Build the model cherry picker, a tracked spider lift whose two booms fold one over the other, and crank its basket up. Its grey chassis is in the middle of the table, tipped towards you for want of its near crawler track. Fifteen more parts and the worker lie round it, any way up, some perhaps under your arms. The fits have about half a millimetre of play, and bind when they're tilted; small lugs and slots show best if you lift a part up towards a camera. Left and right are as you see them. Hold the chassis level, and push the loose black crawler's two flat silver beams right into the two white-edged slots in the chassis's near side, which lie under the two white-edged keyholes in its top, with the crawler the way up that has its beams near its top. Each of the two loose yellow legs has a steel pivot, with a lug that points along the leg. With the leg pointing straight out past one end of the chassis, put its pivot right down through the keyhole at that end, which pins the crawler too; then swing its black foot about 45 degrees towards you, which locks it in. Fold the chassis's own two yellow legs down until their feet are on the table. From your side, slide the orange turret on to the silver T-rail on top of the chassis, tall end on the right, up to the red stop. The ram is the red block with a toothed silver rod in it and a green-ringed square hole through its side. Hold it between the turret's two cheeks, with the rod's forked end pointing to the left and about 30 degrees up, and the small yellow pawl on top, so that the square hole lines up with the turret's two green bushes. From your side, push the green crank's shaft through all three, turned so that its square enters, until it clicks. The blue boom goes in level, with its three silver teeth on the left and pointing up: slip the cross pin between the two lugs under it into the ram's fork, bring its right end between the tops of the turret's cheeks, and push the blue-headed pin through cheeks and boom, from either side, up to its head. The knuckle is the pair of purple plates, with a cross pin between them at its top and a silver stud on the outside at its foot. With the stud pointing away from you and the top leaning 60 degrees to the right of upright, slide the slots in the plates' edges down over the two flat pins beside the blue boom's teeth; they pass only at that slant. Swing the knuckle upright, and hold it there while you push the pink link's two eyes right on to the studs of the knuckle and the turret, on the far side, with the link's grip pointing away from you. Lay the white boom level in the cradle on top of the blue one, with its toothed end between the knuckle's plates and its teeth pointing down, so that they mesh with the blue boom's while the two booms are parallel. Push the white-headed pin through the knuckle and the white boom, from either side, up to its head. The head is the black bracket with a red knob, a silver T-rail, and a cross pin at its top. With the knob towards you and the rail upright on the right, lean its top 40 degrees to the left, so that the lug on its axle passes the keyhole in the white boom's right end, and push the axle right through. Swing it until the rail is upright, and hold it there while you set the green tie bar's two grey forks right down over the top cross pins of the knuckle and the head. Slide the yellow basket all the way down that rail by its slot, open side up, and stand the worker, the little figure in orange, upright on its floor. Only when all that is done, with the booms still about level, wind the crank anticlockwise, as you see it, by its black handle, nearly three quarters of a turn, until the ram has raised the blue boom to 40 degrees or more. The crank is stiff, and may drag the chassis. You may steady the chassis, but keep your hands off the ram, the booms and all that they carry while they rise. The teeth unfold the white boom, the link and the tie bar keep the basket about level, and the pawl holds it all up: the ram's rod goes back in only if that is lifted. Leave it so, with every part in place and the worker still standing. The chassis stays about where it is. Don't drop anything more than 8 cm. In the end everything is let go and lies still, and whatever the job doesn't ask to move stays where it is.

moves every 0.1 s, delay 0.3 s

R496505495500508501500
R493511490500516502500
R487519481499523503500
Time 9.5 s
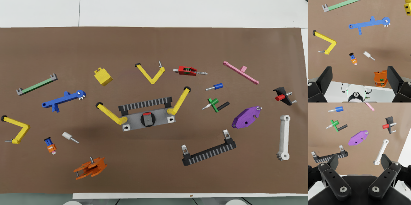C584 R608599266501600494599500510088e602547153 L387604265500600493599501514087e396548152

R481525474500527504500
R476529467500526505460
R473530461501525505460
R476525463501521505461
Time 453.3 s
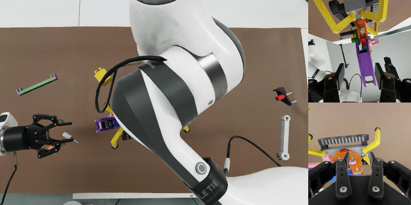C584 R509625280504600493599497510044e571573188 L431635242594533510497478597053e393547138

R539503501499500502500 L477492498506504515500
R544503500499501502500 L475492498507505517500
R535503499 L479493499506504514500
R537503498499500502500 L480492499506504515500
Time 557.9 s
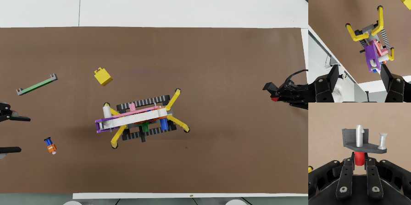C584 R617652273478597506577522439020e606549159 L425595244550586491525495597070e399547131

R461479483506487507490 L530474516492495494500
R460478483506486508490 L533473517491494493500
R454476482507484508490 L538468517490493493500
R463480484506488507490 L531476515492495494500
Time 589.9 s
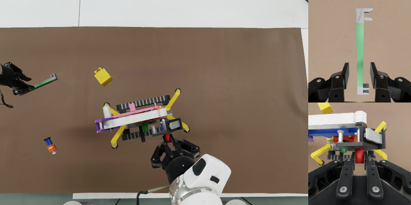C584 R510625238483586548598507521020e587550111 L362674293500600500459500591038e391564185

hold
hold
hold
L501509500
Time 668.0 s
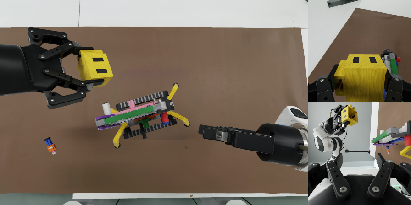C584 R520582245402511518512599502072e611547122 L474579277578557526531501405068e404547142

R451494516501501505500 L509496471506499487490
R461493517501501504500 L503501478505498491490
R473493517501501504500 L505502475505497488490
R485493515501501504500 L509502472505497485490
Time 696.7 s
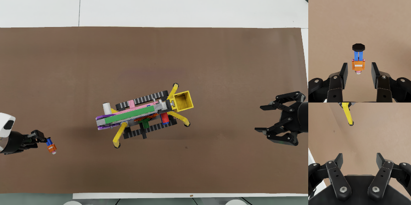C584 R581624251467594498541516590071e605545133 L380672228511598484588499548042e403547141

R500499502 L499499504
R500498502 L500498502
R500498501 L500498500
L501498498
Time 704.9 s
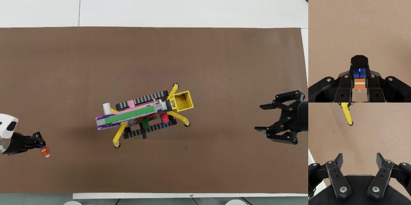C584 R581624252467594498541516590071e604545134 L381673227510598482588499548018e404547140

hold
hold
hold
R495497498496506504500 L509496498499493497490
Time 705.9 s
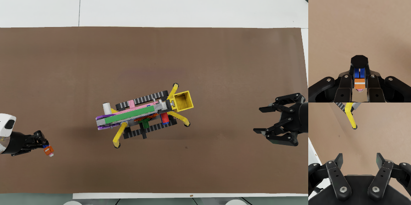C584 R578621249460591494550528582071e604545134 L388671227522596481580493560018e404547140

R478488495488515505460 L542474490494483497490
R475487493487515505474 L544472489494483497490
R472486492487515505489 L545472488494484498490
R471486492487514505500 L545473488494485498490
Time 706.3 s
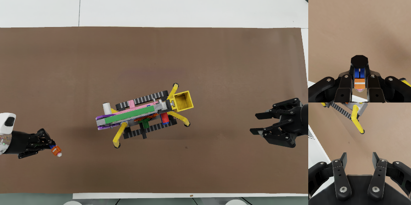C584 R573617247453588491559539571041e604545134 L398666226532593480569492572018e405547138

R478490494490511503500 L533480489496488500490
R477489493489511503500 L533481489495488500490
R474488492488512503500 L535480489494488499490
R470486490487513504500 L540479487493487499490
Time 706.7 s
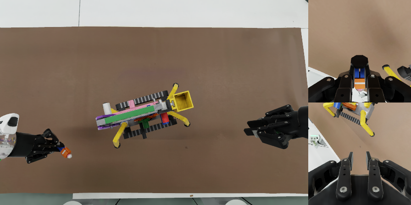C584 R565613244447584487564550559030e604545134 L411659225540589480559492581018e408547133

R476489492490511502500 L532483489495489500490
R474489490489511502500 L532482489495489500490
R471487488488511503500 L535480489494488500490
R467485486486512503500 L540478488493487499490
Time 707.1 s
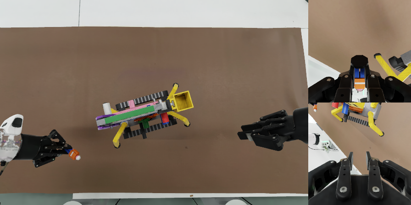C584 R558609242443580484567558547030e603545134 L422654224546586479550494586018e409548129

R474488488489510502500 L531483489495490501490
R474489488489511502500 L532483488494490501490
R471488486488511502500 L534482488494489500490
R468487483486512503500 L540480488492487499490
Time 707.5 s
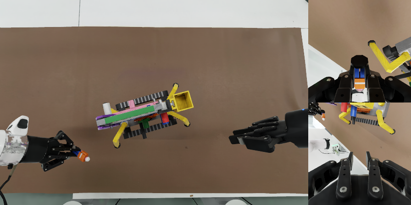C584 R550606239438576480569564534030e603545134 L433648222551583479542497591018e411548126

R474490485489510502500 L531484489494490500490
R473492485488510502500 L531484488493490500490
R472493484487511502500 L534483488493489500490
R468493481485512502500 L539480488492487499490
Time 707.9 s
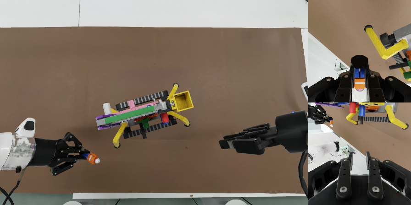C584 R542602236434572477569570520030e602545134 L444643221556580479534501594018e412549122

R475496483488510501500 L531485489493490501490
R475499482488509501500 L531485488493490501490
R474500482487510501500 L533484489492489500490
R470501480485511502500 L538481489490487498490
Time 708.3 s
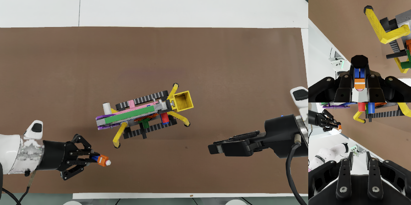C584 R534599233431567474568573506030e602545134 L455637219561576479527505596018e413550120

R476502483487510501500 L530486489492489500490
R475506484487510501500 L530486489491489500490
R473508484486511501500 L533485489490488499490
R469510483484512501500 L538482488488487498490
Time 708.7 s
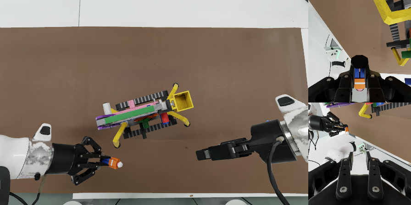C584 R526598229427562471566574493030e601545133 L465631218566572479519512598018e413550117

R476510486488510500500 L528488489490490499490
R473516486492508499500 L525489489490490500490
R472520486495506499500 L523490491490489499490
R470522485496505499500 L522491491490489499490
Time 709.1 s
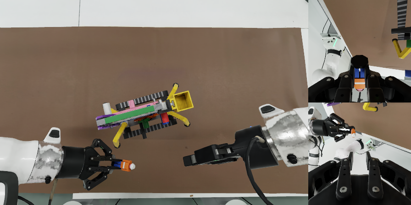C584 R518599225424556468564574478030e601545133 L476626217572566478511520597018e413550116

R472522485497505499500 L520493491491490500490
R478519488498505499500 L515496492492491501490
R487513493498505499500 L514496493493491501490
R494508495498504499500 L512497494493491501490
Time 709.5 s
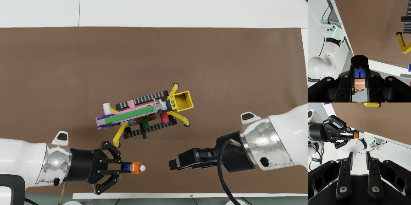C584 R510603222423555467563573475030e600545133 L483622215576561478506528596018e413551115

R498505497498504499500 L511498495493492501490
R499504498498504499500 L510500495493492502490
R499504498498504499500 L509500495494492502490
R499504498498504499500 L509501495494492502490
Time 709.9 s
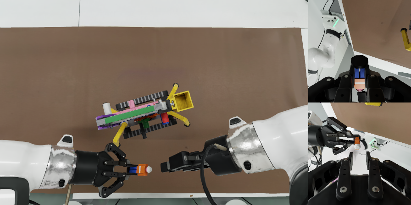C584 R507606220423555468563573475030e599545133 L487620214579557478502534594018e413551115

R499504497499503499500 L509501496494493502490
R499502497 L507502496495493502490
R500500497 L504504497497494503490
R501498498 L502505497498495503490
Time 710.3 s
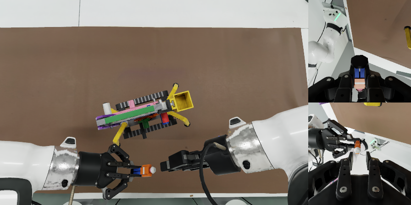C584 R506607221423555468563572472030e600545133 L490618214581554478500539592018e413551115

R502498499 L501506498498495504490
L500507498498495504490
L500507498498495504490
L500506497499496503490
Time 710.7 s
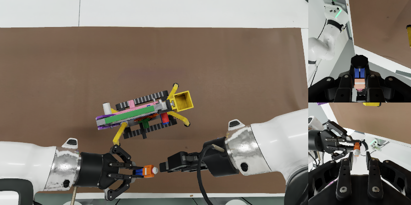C584 R506607220423556469563572471030e600545132 L491617214582553478499540592018e413551115

L499505496500497503490
L498504497
L498503498
L498501499
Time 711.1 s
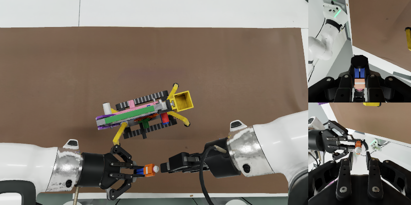C584 R507607220423556470563572471030e600545131 L492618214581555479495542591018e414551114

hold
hold
hold
hold
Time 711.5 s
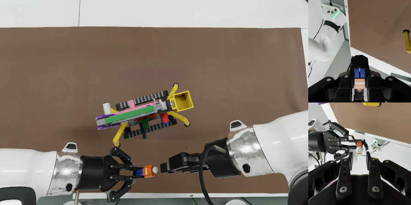C584 R507607220423556470563572471030e600545131 L491619213580556481493541591018e414552111

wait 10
R496503500500500501500
R493506498
R490507497500500502500
R488509497
R488509497
R488509497
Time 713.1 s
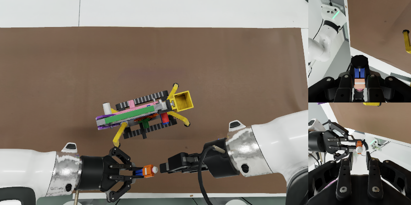C584 R506607219423555469563572471030e600545132 L491619213581556481493541591018e414552111

R489508497
R489508497
R490507497
R490507497
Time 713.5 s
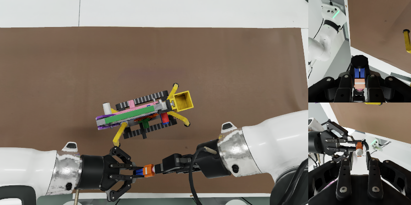C584 R502610218422555469563572471030e600545132 L491619213581556480493542591018e414552112

R492506498
R492506498
R492506498
R492505498
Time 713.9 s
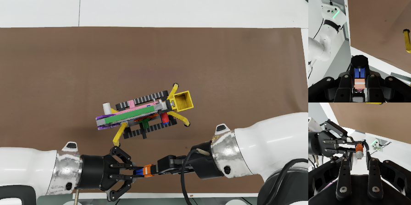C584 R500611217422555469563572471030e599545133 L491619213581556480493542591018e414552112

R494504499
R496503500
R498502500
R498501501
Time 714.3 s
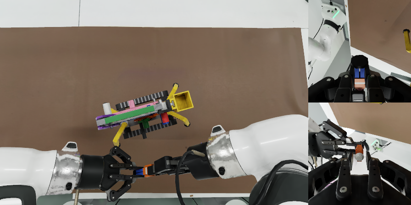C584 R498613216422555469563572471030e599545133 L491619213581556480493542591018e414552112

hold
hold
hold
R500500500500500501470
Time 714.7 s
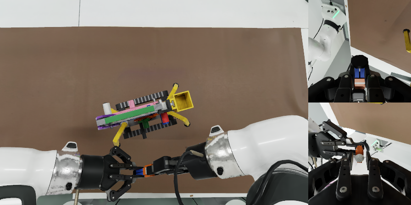C584 R497613216422554469562573471030e599545133 L491619213581556480493541591018e414552112

R500500500500500501470
R501500500500500500471
R501500500500500500482
R501500500500500500482
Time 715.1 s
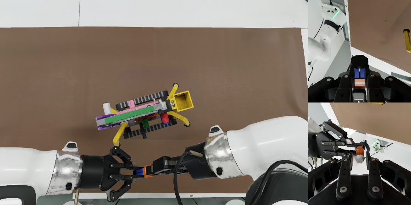C584 R497613216421554469561574471018e599545133 L491619213581556480494541591018e414552112

R501500500500500500482
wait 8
L500501499500500500515
L500501499500500500515
L500501499500500500515
L500501500500500500508
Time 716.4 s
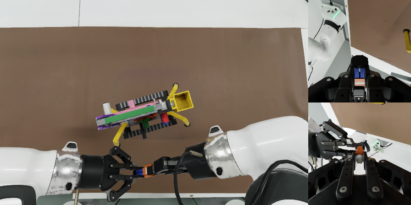C584 R497613216421554469561574471018e599545133 L491619213581556480494541591018e414552112

hold
hold
hold
hold
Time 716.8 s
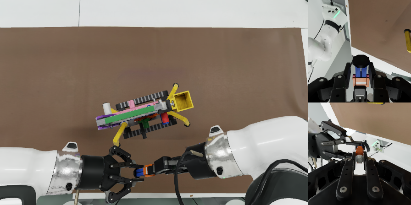C584 R497613216421554469561573471018e599545133 L491619213581555480494542591033e414552112

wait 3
L492495503
L484490505
L472482507
L464476508
L472478506
L470479507504501503500
L467481507507502507500
L460479508509503509500
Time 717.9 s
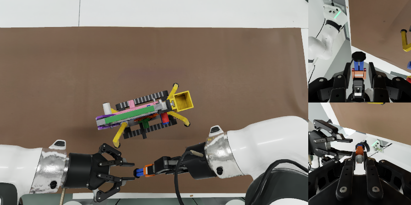C584 R497613216421554469561573471018e599545133 L482614216582554480494542590033e412551112

R503496504499500495490 L455479509510503510500
R505494509498500490490 L453481510510503510500
R509493513498500484490 L453484510509503509500
R509496512498499485490 L466488507507503507500
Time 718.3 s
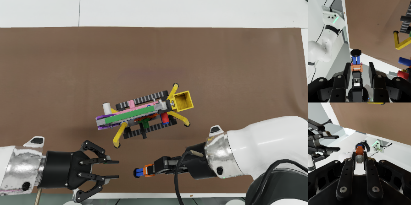C584 R497613217421554470561574471018e599545133 L472610218577561482494535593033e412551112

R510496518498501484490 L466490508506503507500
R512498524499502482490 L463491509506503508500
R514497530499503480490 L457491511507504508500
R510499526499502484490 L466491509505503506500
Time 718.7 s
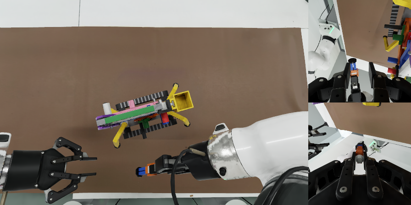C584 R499608219427561470568567470018e598545133 L459607222572568486494527596033e412551112

R511497529499504484490 L465492510505503506500
R513497533499505483490 L463494511505504507500
R516494537500506481490 L457495514506505508500
R512496531500505485490 L466495512504504506500
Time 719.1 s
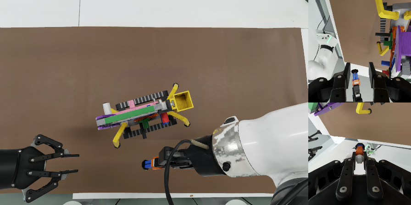C584 R503605225435571473576557468018e597545136 L448606224567574489494520598033e412551112

R513495533500506485490 L465496514504504506500
R515496535501507484490 L462498515504505506500
R517494539501509482490 L456499517505505507500
R513496533501507486490 L465498515503504506500
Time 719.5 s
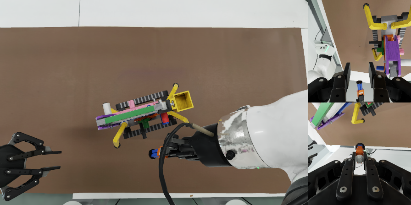C584 R507602232443579477580547464018e596545140 L437606227561579492496513599033e412551113

R512496534501508486490 L465501516504504507500
R514498536501509485490 L463504517504505508500
R517497539502511483490 L457506519506505509500
R513498532501508486490 L465504519505504507500
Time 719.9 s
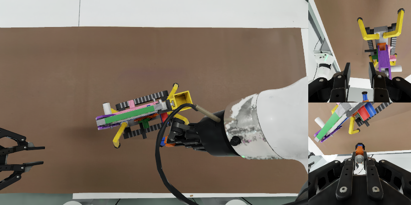C584 R511598240451586483582538458018e595546144 L425606229556583494499508600033e411550116

R512498533501509486490 L466509520506504508500
R513499534502510486490 L465515522507506510500
R515499538502512484490 L461520523508507513500
R515501538502513483490 L469529521508506512500
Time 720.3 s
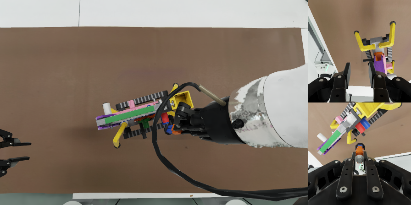C584 R516596247461591488583530452018e594547149 L414609232549587496503503600033e410549119

R514502537502513483490 L479537518507506511500
R511504535503513484490 L488542514506505510500
R507505528502510488490 L494534510505504508500
R506510526502511485490 L497521507503502506500
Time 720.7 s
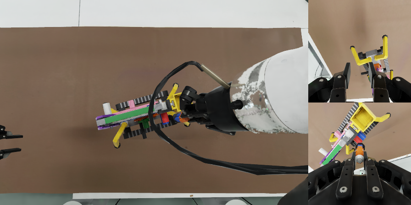C584 R521594255472596494580520443018e592548154 L405616237539592500510496599033e409549121

R507513525502513483490 L498509505502501504500
R505513523502512484490 L498502505502500503500
R501515519502508488490 L498500505502500503500
R500516516501505492490 L498500505502500503500
